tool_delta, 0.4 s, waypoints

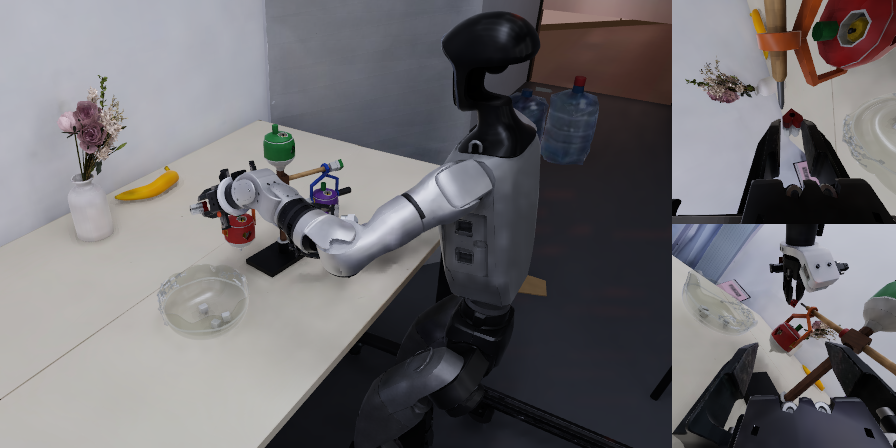R -75 608 967, -95 -25 -17, 7 -72 70, 76. L -238 538 932, -68 50 53, 26 85 -47, 21. Camera 718, 0 52 85, 100 0 0

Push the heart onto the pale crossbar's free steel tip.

R500500500500500500501 L502485489502492499485
